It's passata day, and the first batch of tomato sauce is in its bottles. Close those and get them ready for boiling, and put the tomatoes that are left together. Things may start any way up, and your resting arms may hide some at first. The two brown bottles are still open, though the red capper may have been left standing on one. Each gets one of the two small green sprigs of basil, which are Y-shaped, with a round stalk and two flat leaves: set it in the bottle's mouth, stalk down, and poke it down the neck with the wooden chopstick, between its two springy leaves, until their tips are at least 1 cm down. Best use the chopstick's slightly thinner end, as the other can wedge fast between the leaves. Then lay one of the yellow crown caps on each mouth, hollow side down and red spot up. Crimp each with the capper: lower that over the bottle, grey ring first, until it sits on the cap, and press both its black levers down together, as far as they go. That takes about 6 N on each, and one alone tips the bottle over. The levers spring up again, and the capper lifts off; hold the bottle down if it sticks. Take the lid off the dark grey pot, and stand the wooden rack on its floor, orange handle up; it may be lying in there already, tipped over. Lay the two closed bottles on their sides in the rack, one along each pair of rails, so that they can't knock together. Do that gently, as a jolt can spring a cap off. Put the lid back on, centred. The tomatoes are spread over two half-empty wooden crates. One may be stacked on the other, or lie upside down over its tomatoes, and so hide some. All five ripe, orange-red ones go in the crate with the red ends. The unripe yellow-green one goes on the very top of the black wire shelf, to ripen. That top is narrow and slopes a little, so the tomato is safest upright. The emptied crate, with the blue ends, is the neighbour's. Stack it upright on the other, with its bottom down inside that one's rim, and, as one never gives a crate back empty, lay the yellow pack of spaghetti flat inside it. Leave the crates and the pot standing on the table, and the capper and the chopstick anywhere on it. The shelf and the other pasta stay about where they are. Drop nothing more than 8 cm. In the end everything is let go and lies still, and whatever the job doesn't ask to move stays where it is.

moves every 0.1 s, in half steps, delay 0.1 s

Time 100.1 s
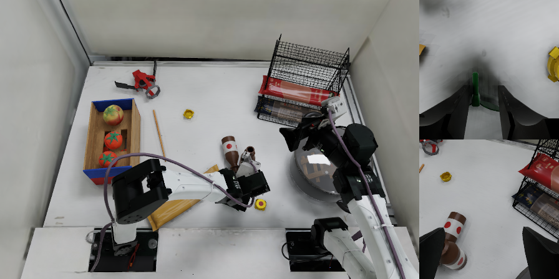C561 R557669356449512585586512549080 L522733320516590540590502457030

L497492500500500500470
L498492499500500500482
L500492500500500500494
L500490500500500500494
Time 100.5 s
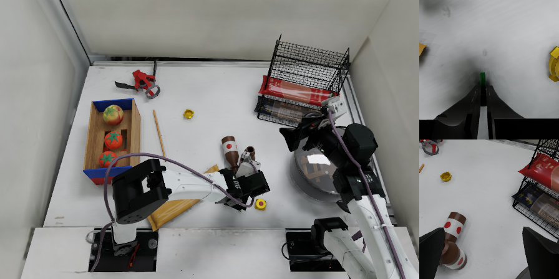C561 R557669356449512585586512549080 L522733320516590540590503457007

L500490500500500500494
L500478500
L498464499
L500436500
L502410501
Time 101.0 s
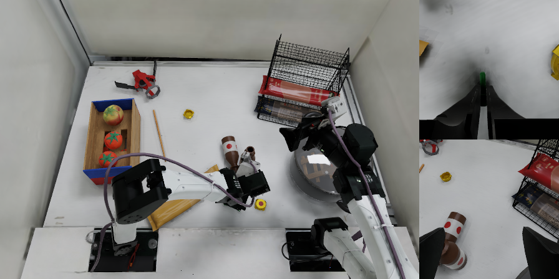C561 R557669356449512585586512549080 L521732320514591539590504457007

L503404502
L500410500
L494438498
L490462498
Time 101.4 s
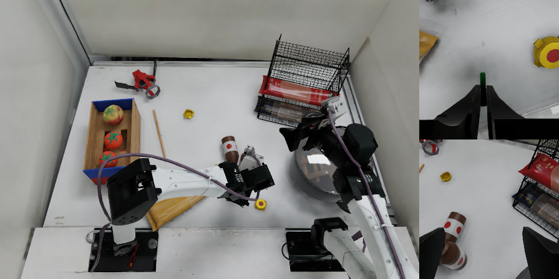C561 R557669356449512585586512549080 L523722320516590540590503457007

L491476499
L496476499
L500474500
L502474501502500494494
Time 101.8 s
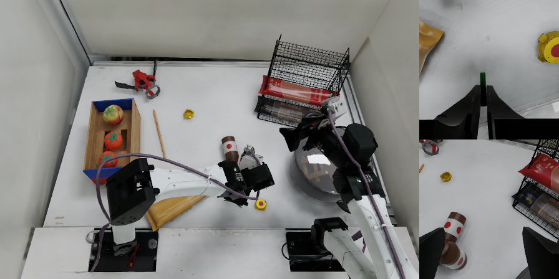C561 R557669356449512585586512549080 L522721320514591539590505457007

L502474501502500494494
L503474502502500494494
L504474501502500494494
L504474501502500494494
L503474500502500494494
L503474502502500494494
L503474502502500494494
L503474502502500494494
L504474501502500494494
L504474501502500494494
L504474501502500494494
L504476501502500494494
L505476503502500494494
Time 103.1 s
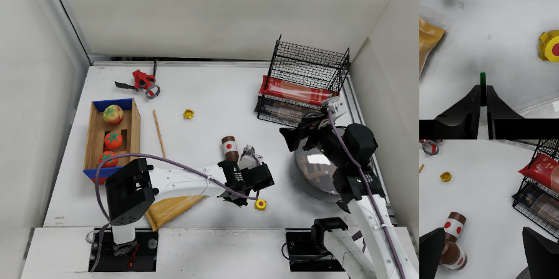C561 R557669356449512585586512549080 L521721320513591539590505457007

L505478503502500494494
L505478503502500494494
L506478502502500494494
L506478502502500494494
L506478502502500494494
L506478502502500494494
R511496498496506499500 L507474505504504498494
R522494496492510497500 L508470506505510503494
R545486495483522496500 L506466512507520515494
R563486493474530492500 L502470518510530527494
R576488489466538489500 L495476521512538538494
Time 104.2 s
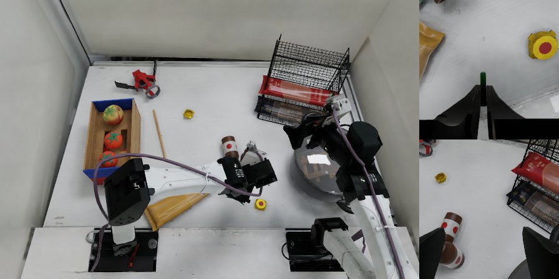C561 R561666357455514588589513544080 L524714321517590540589504454007

R582496484462540488500 L488492521514542549494
R583514482455540488500 L481498521515546555494
R584524481450542487500 L480494518517546556494
R570528480456534489500 L481488521515548555494
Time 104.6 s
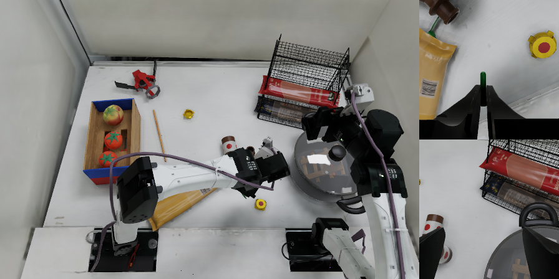C561 R572658357474526593596513523080 L526708324511589543578519440007

R553526481462526491500 L482484522517546556494
R533530481473516493500 L481484523517548556494
R516526484481508496500 L481486523517546556494
R508522489490504498500 L480486522517548556494
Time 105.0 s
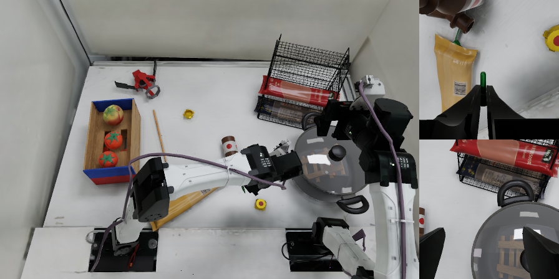C561 R580659356487540591599512509080 L527703328505588548559536428007

R505516493492502497500 L483484525517546556494
R503510495 L484482526517548556494
R502512497 L489480526517546556494
R500508497 L489480526519548557494
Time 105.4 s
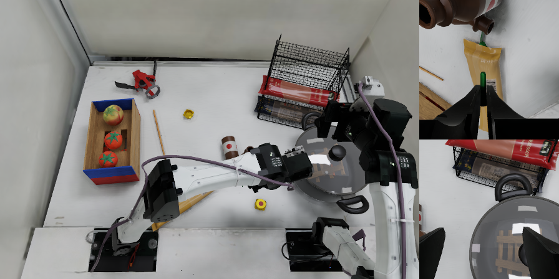C561 R580660356489542590599511507080 L527698331499584554536550421007

R500508497 L489480526519546557494
R500508497 L489480526518548559494
R498506499 L492478526519546557494
R498508499 L495476528519546557494
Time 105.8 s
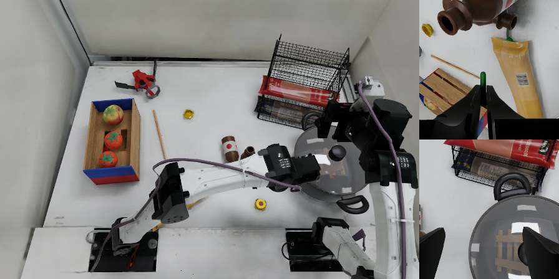C561 R580661356489543590599511506080 L528693334495580560509560421007

R498508499 L496476527519546557494
R498506499 L499474529519548557494
R498506499 L501476527519548557494
R498506499 L504474529519548557494
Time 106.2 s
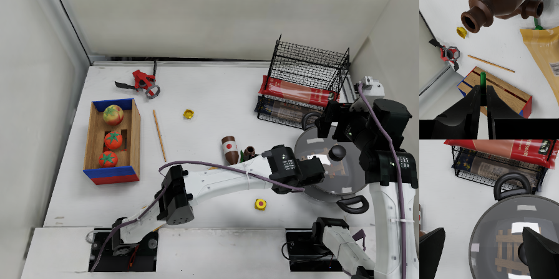C561 R581661355489543590599511506080 L528687337493574567481565426007

R498506499 L508474527520546555494
R498506499 L509476529518546554494
R498506499 L510478527518544554494
R498504499 L509492529514540556494
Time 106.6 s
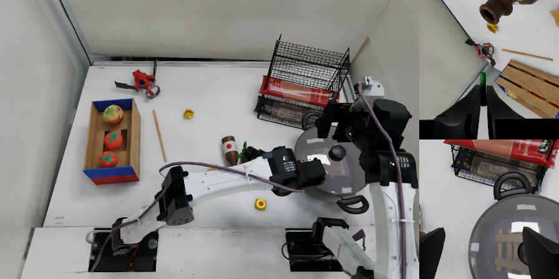C561 R581661355490543590599511506080 L528683341493569573454562437007

L508502530510536558494
L508512527509534560494
L508524527507532563494
L509534526506532565494
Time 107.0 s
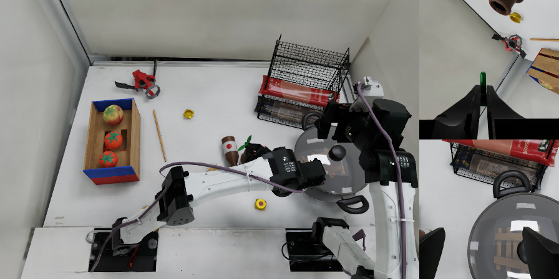C561 R581661355490544589599511506080 L530680344493565576433553448007

L508540527506532568494
L509542526505530569494
L509538526505528562494
L508534523505522552494
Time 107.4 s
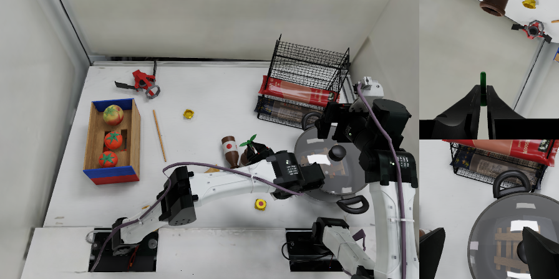C561 R581661355490544589599511506080 L531682346488562578415534460007

L506530523504520549494
L504530525506520551494
L504532522506518548494
L502536521505516545494
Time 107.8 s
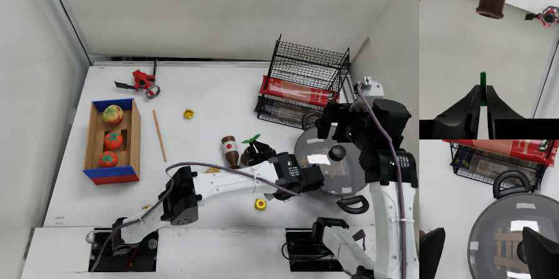C561 R581661355490544589599511506080 L532683348486560579407520468007

L503534519505516542494
L503530517505512535494
L500526514505508528494
L499522512505504521494
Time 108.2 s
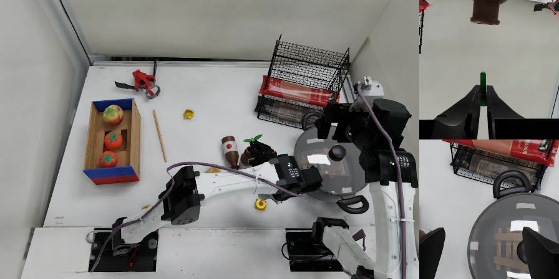C561 R581661355490544589599511506080 L533685349484558580404509474007

L498524510505502521494
L498524510506502519494
L498524510505502518494
L498524510505502518494
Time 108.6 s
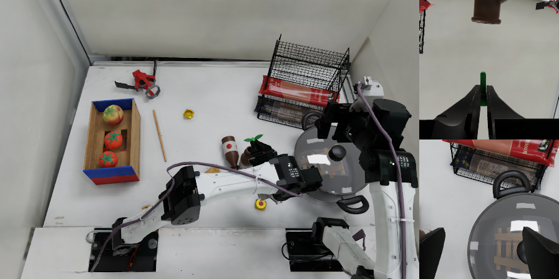C561 R581661355490544589599511506080 L533685349484558580404509475007

L496524509505502518494
L495524511505502518494
L495524511505500518494
L496522509505500518494
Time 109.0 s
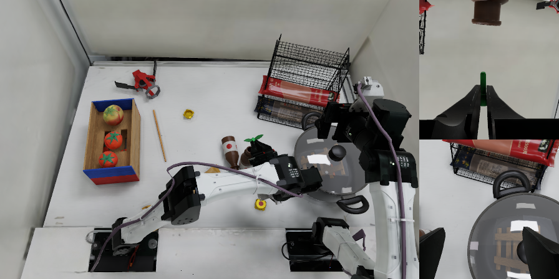C561 R581661355490544589599511506080 L533686349484557580403508476007

L496520509505500518494
L498518510504500515494
L498516510504500515494
L496514509505500513494
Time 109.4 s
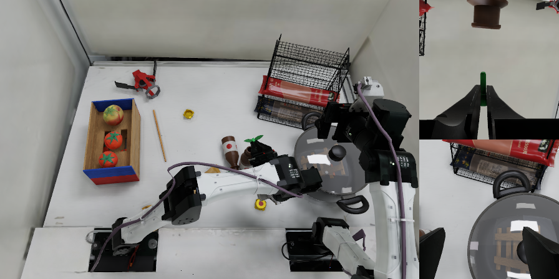C561 R581661355490544589599511506080 L533686349484557580403507476007

L496516509505500513494
L496516509504500515494
L496516509504500515494
L496516509504500515494
L496516509504500515494
L496516509504500515494
L496514509505500513494
L497508508503502510494
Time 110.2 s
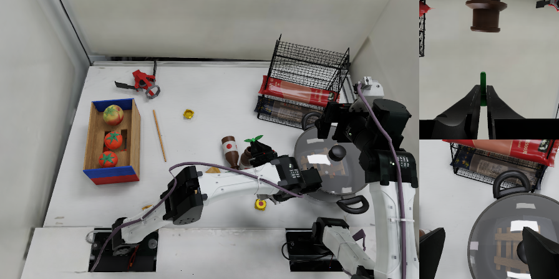C561 R581661355490544589599511506080 L533687350482556581403505475007

L498502503504502505494
hold
hold
hold
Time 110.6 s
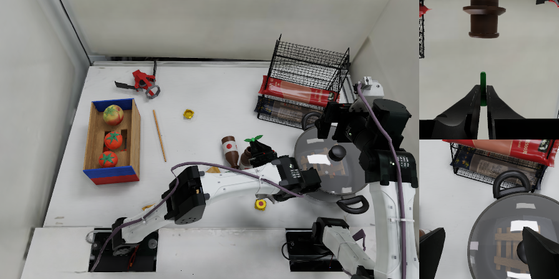C561 R581661355490544589599511506080 L533688350481555581403503475007

hold
hold
L498494499
L500492500
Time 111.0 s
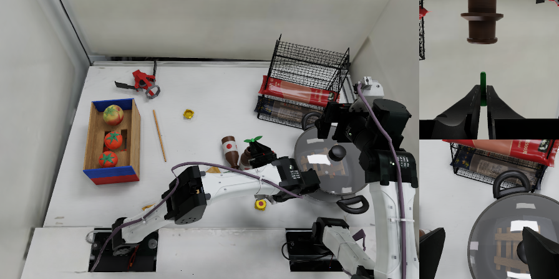C561 R581661355490544589599511506080 L533689350480554582403501476007

L498490499
L498488499
L498490499
L501496496
L503500492
L501500491
L501506491501502498494
L499512494
